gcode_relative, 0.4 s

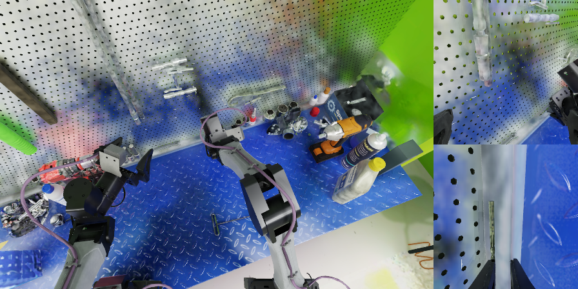R 522 -25 47, 61 5 -79, -74 -30 -60, 12. L 360 195 280, 93 -37 -6, -37 -93 1, 89. Camera 71 -22 892, 44 -1 -90, 0 -100 1

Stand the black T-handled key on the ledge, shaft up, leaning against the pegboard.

T1 G91 G1 X-41.1 Y-19.7 Z14.7 A1.7 B5.1 C0.3 S45.4
T2 G91 G1 X0.0 Y0.0 Z0.0 A0.0 B0.0 C0.0 S89.5
